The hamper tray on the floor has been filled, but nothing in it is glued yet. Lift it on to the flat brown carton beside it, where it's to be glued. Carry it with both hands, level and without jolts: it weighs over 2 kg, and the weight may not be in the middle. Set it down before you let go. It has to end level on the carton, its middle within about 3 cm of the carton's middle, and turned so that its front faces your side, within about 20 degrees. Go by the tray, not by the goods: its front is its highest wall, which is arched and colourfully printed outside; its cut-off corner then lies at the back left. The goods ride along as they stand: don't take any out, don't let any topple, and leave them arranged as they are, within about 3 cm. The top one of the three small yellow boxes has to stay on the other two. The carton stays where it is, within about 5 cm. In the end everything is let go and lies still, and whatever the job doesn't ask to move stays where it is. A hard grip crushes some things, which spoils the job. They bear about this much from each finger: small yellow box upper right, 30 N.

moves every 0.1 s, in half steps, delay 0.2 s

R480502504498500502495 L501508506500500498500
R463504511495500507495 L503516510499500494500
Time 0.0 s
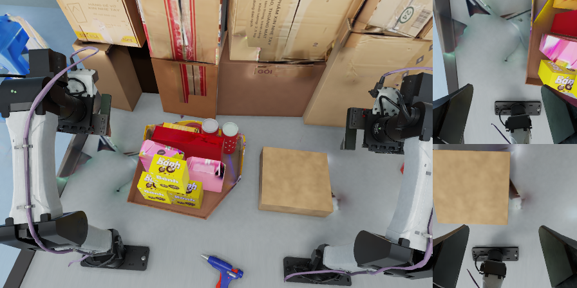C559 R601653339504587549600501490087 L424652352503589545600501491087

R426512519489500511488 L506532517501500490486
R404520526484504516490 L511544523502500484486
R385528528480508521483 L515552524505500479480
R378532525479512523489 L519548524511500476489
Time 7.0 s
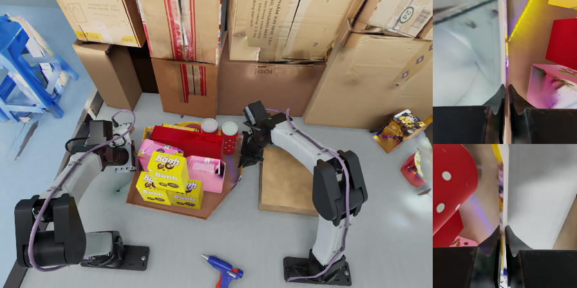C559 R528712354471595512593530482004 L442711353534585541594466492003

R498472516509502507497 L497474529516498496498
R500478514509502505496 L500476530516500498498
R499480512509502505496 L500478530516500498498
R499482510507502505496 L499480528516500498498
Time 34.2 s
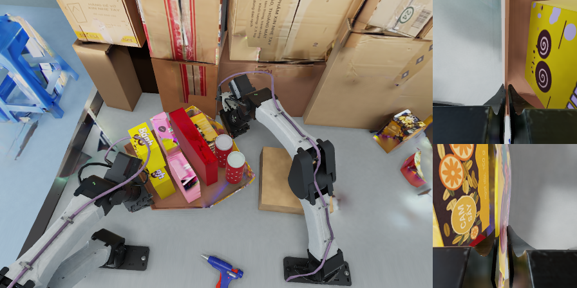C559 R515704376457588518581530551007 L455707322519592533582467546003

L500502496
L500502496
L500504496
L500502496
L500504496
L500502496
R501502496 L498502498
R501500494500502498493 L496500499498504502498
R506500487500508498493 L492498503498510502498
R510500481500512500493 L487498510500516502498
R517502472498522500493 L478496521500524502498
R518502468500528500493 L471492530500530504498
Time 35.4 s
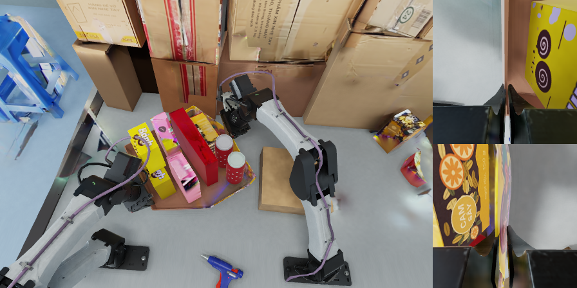C559 R517704375457588519582529550007 L455707322521593532583466544003

R520502463500534500493 L466490538503536506498
R518502464502538502493 L465488545505538507498
R513504460500538502493 L466488549507540507498
R509508461500540500493 L464490551507538507498
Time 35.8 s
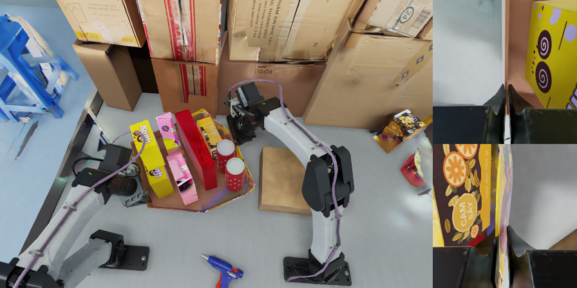C559 R521703368460588525588529537007 L452707325528593525588465532003

R503512461500538500493 L464490553507538507498
R499514462500540500493 L466490553507538507498
R497516460500540500493 L468490554507538507498
R495516462500536500493 L470492552507536507498
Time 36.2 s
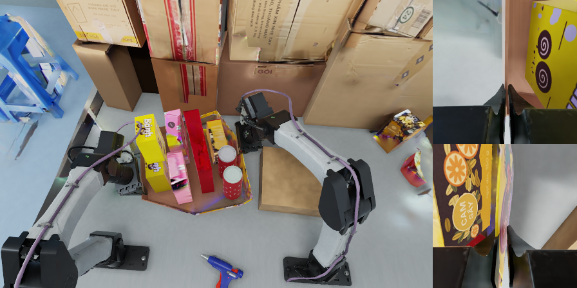C559 R525701360466588532594529520007 L449706331532592520593465514003

R491516477500528500493 L475492541507528507498
R490518483500526498493 L476494537507524507498
R486520488500522498493 L476494535507520507498
R486520488500522498493 L478496535507520507498
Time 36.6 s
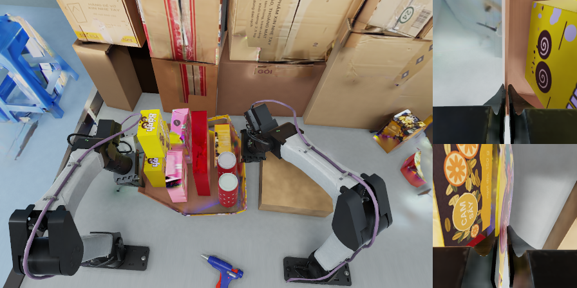C559 R527700353471588537595529506007 L448705336536592515593464500003

R489520491502522498493 L480496535507518507498
R487520494502520498493 L480494535507518507498
R487520496502520498493 L480494535507516507498
R486518498502518498493 L480494533509516505498
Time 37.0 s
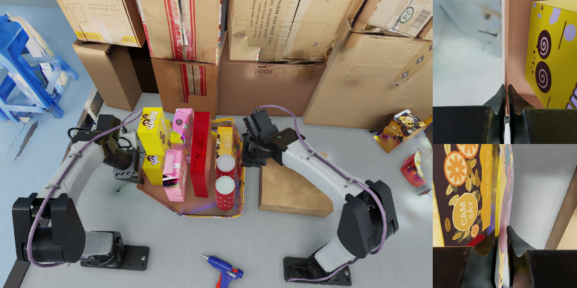C559 R528700349474588539596529498007 L447705339537592512593464492003

R486518502502516498493 L481494529509512505498
R486518504502512498493 L483494524507510505498
R487520508502510498493 L484494520507508507498
R487520510502508498493 L484496518505506505498
